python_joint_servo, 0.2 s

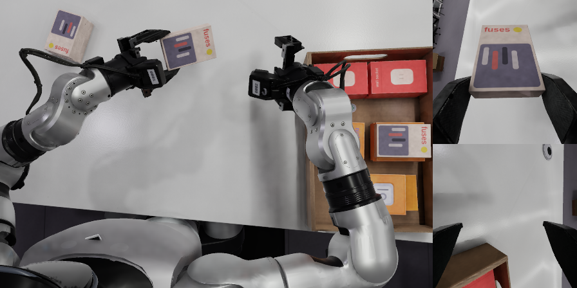R joints -15 -72 19 -9 3 9 48, 326 -215 114, 58 35 -73, 80 -10 59, 77. L joints -50 31 -49 -15 -2 46 -33, 344 -40 138, 51 -63 -59, -80 -9 -60, 57. Camera 147 -198 740, 7 13 -99, 1 -99 -13
right.servo_j([-0.265, -1.249, 0.324, -0.164, 0.048, 0.161, 0.837])
right.gripper.move(0.077)
left.servo_j([-0.869, 0.534, -0.861, -0.260, -0.038, 0.807, -0.572])
left.gripper.move(0.057)

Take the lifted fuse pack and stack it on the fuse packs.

right.servo_j([-0.166, -1.404, 0.224, 0.084, 0.169, -0.102, 1.007])
right.gripper.move(0.078)
left.servo_j([-0.631, 0.649, -0.580, -0.358, -0.158, 0.831, -0.508])
left.gripper.move(0.039)
